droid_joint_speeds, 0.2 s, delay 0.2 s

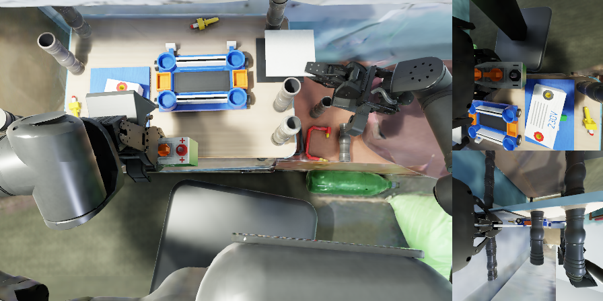R joints -43 -35 56 -44 76 -61 -53, 494 -142 40, 27 96 0, 0 0 100, 5. L joints -78 73 -80 -155 -124 -82 32, 256 209 102, 2 -18 -98, 100 6 1, 56. Camera 168 55 730, 16 1 -99, 5 -100 0

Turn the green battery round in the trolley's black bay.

[0.00, 0.00, 0.00, 0.00, 0.00, 0.00, 0.00, 1.00, 0.13, 0.11, 0.24, 0.15, 0.83, -0.03, -0.73, 0.66]
